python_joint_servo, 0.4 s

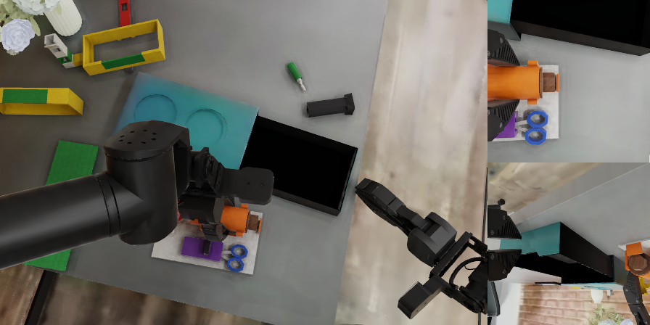R joints -10 -79 64 -125 36 19 -15, 402 -172 33, 77 54 -34, 28 19 94, 13. L joints 75 139 62 -116 41 45 -45, 380 94 43, -5 -17 -98, -96 29 0, 43. Camera 197 81 901, 31 -4 -95, -12 -99 0
right.servo_j([-0.170, -1.371, 1.118, -2.182, 0.621, 0.331, -0.263])
right.gripper.move(0.013)
left.servo_j([1.304, 2.421, 1.082, -2.026, 0.714, 0.783, -0.792])
left.gripper.move(0.043)

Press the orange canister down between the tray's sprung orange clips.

right.gripper.move(0.012)
left.servo_j([1.327, 2.422, 1.073, -2.007, 0.704, 0.759, -0.783])
left.gripper.move(0.058)
